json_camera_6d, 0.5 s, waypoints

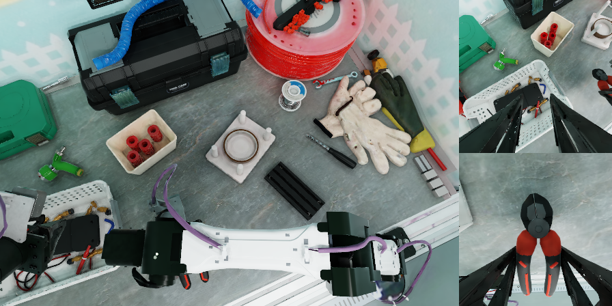R -98 197 639, -3 25 97, 93 -34 12, 61. L -327 128 538, 12 -26 96, 98 20 -7, 40. Camera 753, 0 -32 -95
{"right": {"position": [-0.098, 0.197, 0.639], "rotation": [-0.362, -0.906, 0.220, 0.931, -0.343, 0.122], "gripper": 0.061}, "left": {"position": [-0.327, 0.128, 0.538], "rotation": [0.170, -0.945, -0.280, 0.979, 0.196, -0.065], "gripper": 0.040}}

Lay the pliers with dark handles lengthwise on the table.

{"right": {"position": [-0.135, 0.230, 0.674], "rotation": [-0.417, -0.879, 0.232, 0.907, -0.386, 0.167], "gripper": 0.021}, "left": {"position": [-0.327, 0.128, 0.538], "rotation": [0.170, -0.945, -0.280, 0.979, 0.195, -0.065], "gripper": 0.040}}
